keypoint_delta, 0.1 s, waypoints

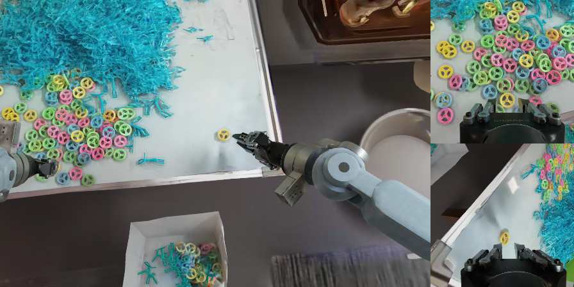R 51 1113 407, -59 65 47, -51 -76 41, 21. L -372 1118 352, 5 94 34, 99 0 -15, 37. Camera 1158, 0 94 34, 100 0 0

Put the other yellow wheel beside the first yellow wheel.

R500500501502504496498497500 L499511500506501499497501501
